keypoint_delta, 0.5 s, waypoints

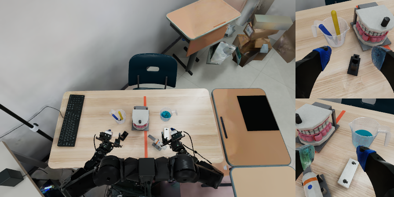R 136 1128 390, -39 31 87, 91 2 40, 59. L -194 1107 371, 29 41 87, 95 0 -32, 59. Camera 1295, 1 87 49, 100 -1 0

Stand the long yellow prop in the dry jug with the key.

R529480490506515500517515497 L500500500505500498497500501
